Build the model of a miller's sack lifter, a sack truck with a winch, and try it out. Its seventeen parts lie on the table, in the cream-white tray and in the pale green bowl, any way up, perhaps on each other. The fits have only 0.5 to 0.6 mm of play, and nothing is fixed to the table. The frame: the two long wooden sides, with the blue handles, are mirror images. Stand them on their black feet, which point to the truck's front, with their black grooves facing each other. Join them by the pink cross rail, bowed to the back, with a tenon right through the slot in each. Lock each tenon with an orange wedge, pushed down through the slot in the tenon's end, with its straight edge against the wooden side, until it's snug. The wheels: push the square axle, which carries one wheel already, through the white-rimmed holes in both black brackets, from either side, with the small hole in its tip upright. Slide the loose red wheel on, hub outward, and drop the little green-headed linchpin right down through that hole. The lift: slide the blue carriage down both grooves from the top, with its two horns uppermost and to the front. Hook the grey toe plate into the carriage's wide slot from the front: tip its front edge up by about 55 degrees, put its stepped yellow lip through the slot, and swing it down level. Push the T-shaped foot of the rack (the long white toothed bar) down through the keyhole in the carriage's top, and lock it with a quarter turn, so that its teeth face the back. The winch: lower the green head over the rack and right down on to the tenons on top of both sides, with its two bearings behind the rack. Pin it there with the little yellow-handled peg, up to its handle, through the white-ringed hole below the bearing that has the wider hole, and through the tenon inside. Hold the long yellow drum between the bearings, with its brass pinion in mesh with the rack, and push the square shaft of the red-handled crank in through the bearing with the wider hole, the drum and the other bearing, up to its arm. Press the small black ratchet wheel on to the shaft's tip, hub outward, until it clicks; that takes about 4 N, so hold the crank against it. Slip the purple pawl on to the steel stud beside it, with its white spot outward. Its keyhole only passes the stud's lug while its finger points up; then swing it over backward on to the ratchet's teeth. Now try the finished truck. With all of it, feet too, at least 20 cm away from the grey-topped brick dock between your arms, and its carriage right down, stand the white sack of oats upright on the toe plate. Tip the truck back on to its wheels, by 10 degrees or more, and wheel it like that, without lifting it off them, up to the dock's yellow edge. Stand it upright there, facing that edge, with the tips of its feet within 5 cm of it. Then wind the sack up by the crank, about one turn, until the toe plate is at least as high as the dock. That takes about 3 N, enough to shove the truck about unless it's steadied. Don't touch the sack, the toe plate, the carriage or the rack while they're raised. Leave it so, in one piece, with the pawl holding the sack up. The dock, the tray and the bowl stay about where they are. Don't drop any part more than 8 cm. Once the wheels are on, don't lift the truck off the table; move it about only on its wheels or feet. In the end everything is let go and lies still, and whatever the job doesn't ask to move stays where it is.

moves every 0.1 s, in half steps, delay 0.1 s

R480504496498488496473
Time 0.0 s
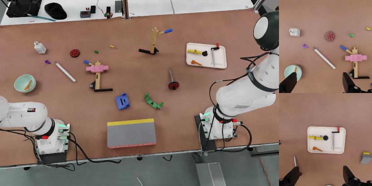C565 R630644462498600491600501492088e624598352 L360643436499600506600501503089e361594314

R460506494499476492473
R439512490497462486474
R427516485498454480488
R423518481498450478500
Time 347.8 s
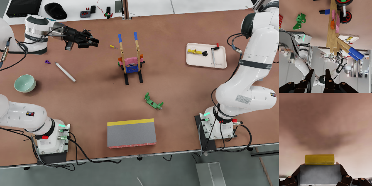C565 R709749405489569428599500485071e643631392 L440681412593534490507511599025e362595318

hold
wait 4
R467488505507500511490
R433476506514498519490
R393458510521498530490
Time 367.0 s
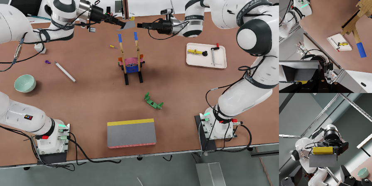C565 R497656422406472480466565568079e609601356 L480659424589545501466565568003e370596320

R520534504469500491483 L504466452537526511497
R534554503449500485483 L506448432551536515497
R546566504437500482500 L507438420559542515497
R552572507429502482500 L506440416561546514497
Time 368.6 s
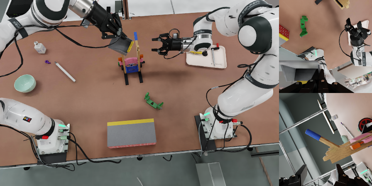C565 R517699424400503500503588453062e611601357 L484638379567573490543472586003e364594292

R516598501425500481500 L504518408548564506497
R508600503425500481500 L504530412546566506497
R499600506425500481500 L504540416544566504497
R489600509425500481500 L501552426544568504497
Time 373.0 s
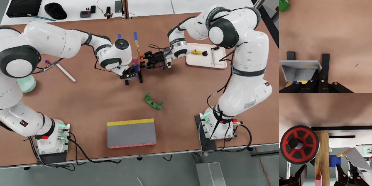C565 R497740420405526484517500401062e595620379 L477743393498600507403500477003e392609340

R502496498 L516532524496512500497
R502498498 L520522506496510498497
R504498496 L518516498496510498497
R504500496 L516516495496510500497
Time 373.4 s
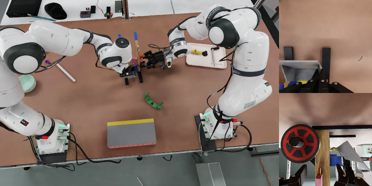C565 R497740420405526484517500401062e595620379 L477746397498600507402500480003e393612344

R504500496 L514516497496508500497
R502500496 L510518499498506500497
L508516501
L506510501
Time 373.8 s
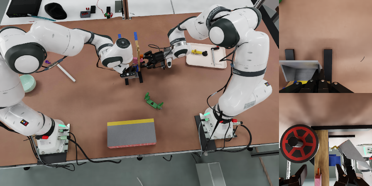C565 R497740420405526484517500401062e595620379 L478747397499600506402500483003e393613345

L504504500
hold
L500496500
L498496500
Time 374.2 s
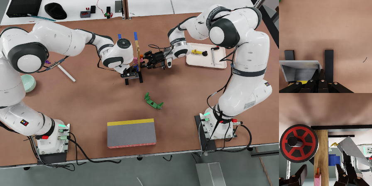C565 R497740419405526484517500401062e595619378 L479748397499600505401500484003e394614346

L498496498
L498496498
L498496498
L498496498
L498496498
L498496498
L496496500
L496496500
L496496500
L496496500
L496498500
L494500499
L494502497
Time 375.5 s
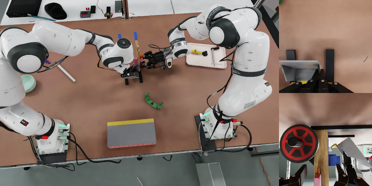C565 R497740419405526484517500401062e595619378 L479748397499600506401500484003e394614346

R500500502500500500460 L494502497
R500500502500500500460 L494502497
R500500502500500500460 L496500500
R500500502500500500460 L496500500
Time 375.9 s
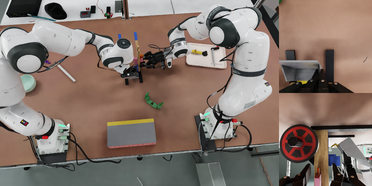C565 R497740420405526484517500401040e595619378 L479748397499600506401500484003e394614346

R500500500500500500467
R500502498498500500469
R500502498498500500469
R500502498498500500469
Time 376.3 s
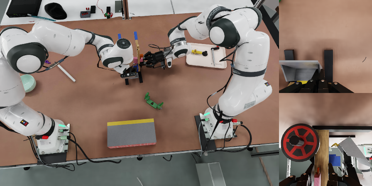C565 R497740420405526484517500401031e595619378 L479748397499600506401500483003e394614346

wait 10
R500504498
R500506498
R500506498
R500506498
R500506498
R500506498
R500506498
R500506498
R500506498
R500506498
R500506498 L500498504496500500497
R500506498 L499496506
R500506498 L497492510492502501497
R500506498 L497490512490502501497
R500506498 L499490512490502501497
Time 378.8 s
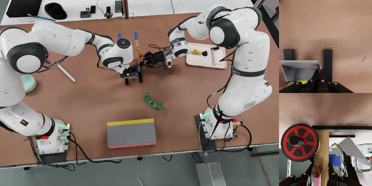C565 R497740420405526484516500401031e595619378 L478748397498600506401499483003e394614346

R500506498 L505492507492502499497
R500506498 L508494501492502497497
R500506498 L510496499492502497497
R500506498 L510496499492502497497
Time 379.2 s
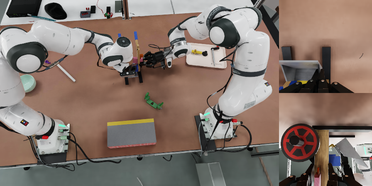C565 R497740420405526484516500401031e595619378 L477747399497600506401498483003e394614346

R500506498 L508498499492502497497
R500506498 L508500499494500497497
R500506498 L506504499
R500506498 L504506498
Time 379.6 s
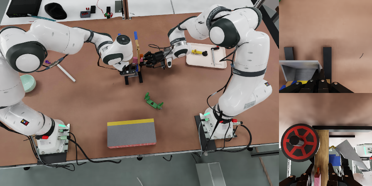C565 R497740420405526484516500401031e595619378 L478746399498600503401499484003e393614346

R500506498 L504508498
R500506498 L504506498
R500506498 L504504500
R500506498
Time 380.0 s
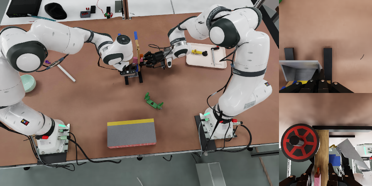C565 R497740420405526484516500401031e595619378 L478746398498600502401499484003e393614347

R500506498
R500506498
R500506498
R500506498 L498498502
R500506498 L498498502
R500506498 L498496504
R500506498 L497496506
R500506498 L497496506
R500506498 L495496506
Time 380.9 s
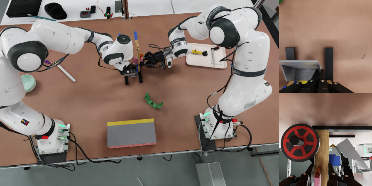C565 R497740420405526484516500401031e595619378 L479746399499600502401499484003e393614347

R500506498 L495496506
R500506498 L495496508
R500506498 L497496508
R500506498 L497496508
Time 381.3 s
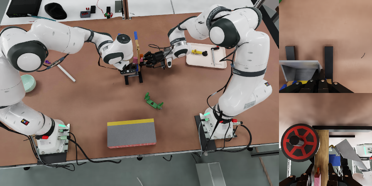C565 R497740420405526484516500401031e595619378 L478746400499600502401499484003e393614347

R500506498 L497498506
R500506498 L498498504
R500506498 L498498504
R500506498 L498498504
R500506498 L498498504
R500506498 L500498504
R500506498 L500498504
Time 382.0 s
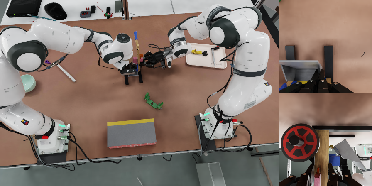C565 R497740420405526484516500401031e595619378 L478746400498600502401499484003e393614347

R500506498 L500498504
R500506498
R500506498
R500506498
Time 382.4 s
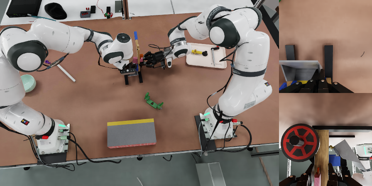C565 R497740420405526484516500401031e595619378 L478746400498600502401499484003e393614347

R500506498
R500506498
R500506498
R500506498 L500500500
R500506498 L498500502
R500506498 L498500504
R500506498 L498500504502502500497
R500506498 L495502506
R500506498 L495502506
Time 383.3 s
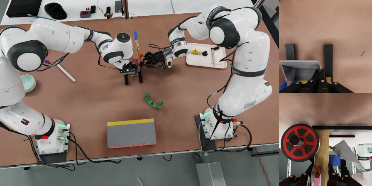C565 R497740420405526484516500401031e595619378 L478745401498600502401499484003e393614347

R500506498 L495502506
R500506498 L498502504
R500506498 L498502502
R500506498 L498502500
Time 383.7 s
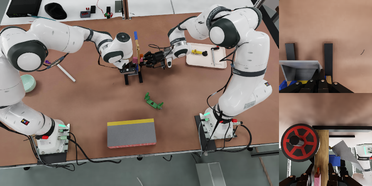C565 R497740420405526484516500401031e595619378 L478745401499600502401499484003e393615348

R500506498
R500506498
R500506498
R500506498
R500506498
R500506498
R500506498
R500506498
R500506498
R500506498
R500506498
R500506498
R500506498
R500506498
R500506498
R500506498 L498502500508500501497
R500506498 L498506500516500501497
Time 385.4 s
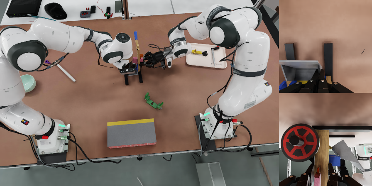C565 R497740420405526484516500401031e595619378 L478746402499600503401499485003e393614347

R500506498 L498506498522498502497
R500506498 L499506492524496502497
R500506498 L499502490524496502497
R500506498 L499502490526498502497
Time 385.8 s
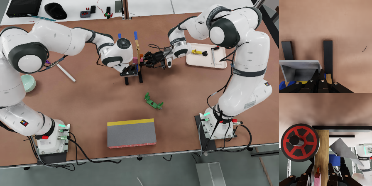C565 R497740420405526484516500401031e595619378 L478748402497599514401499486003e395614346

R500506498 L499502492526498502497
R500506498 L499502492526498502497
R500506498 L499502492524498502497
R500506498 L499504494524498502497
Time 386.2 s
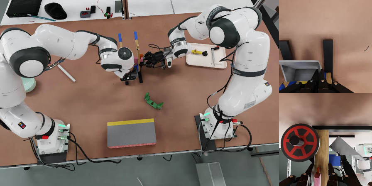C565 R497740420405526484516500401031e595619378 L478749402495596527401499486003e397613342

R500506498 L499504494524498502497
R500506498 L499504494526496502497
R500506498 L498504496526496502497
R500506498 L498504496526496502497
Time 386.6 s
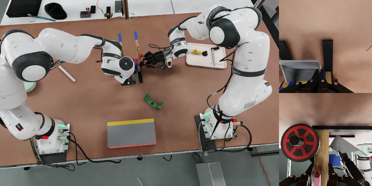C565 R497740420405526484516500401031e595619378 L477750401494592539401499486003e401613338

R500506498 L498504500524496502497
R500506498 L498504502526496502497
R500506500 L499504506526496504497
R500506500 L499504506528496504497
